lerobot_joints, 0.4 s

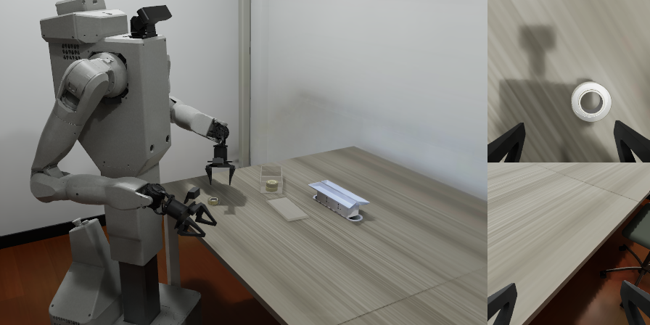R joints 32 -4 -3 125 -4 -26 0, 440 -250 139, 92 0 -39, 1 -100 1, 89. L joints -30 47 -5 -131 -26 43 67, 281 231 92, 11 -31 -94, -96 -29 -1, 76. Camera 1060 -1587 901, -33 88 -34, 94 35 0
{"right_j1.pos": 31.8, "right_j2.pos": -4.0, "right_j3.pos": -3.1, "right_j4.pos": 124.7, "right_j5.pos": -4.3, "right_j6.pos": -25.9, "right_j7.pos": 0.2, "right_grip.pos": 99, "left_j1.pos": -29.9, "left_j2.pos": 46.7, "left_j3.pos": -5.3, "left_j4.pos": -130.7, "left_j5.pos": -25.7, "left_j6.pos": 43.3, "left_j7.pos": 66.8, "left_grip.pos": 85}

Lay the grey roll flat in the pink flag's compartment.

{"right_j1.pos": 31.8, "right_j2.pos": -4.0, "right_j3.pos": -3.1, "right_j4.pos": 124.7, "right_j5.pos": -4.3, "right_j6.pos": -25.9, "right_j7.pos": 0.2, "right_grip.pos": 100, "left_j1.pos": -30.6, "left_j2.pos": 44.5, "left_j3.pos": -7.3, "left_j4.pos": -131.0, "left_j5.pos": -28.7, "left_j6.pos": 44.1, "left_j7.pos": 66.7, "left_grip.pos": 86}
